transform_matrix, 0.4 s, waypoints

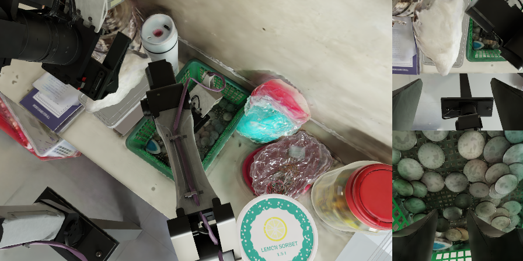R 330 161 18, 24 -5 -97, -18 -98 1, 37. L 276 275 320, 49 -1 -87, 0 -100 1, 87. Camera 169 -12 795, 24 18 -95, 57 -82 -1
right matrix: 0.953 -0.178 0.244 0.330 -0.170 -0.984 -0.054 0.161 0.250 0.010 -0.968 0.018; gripper: 0.037
left matrix: 0.873 -0.003 0.488 0.276 0.001 -1.000 -0.009 0.275 0.488 0.008 -0.873 0.320; gripper: 0.087

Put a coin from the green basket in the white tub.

right matrix: 0.950 -0.178 0.255 0.330 -0.173 -0.984 -0.043 0.161 0.259 -0.004 -0.966 0.021; gripper: 0.035
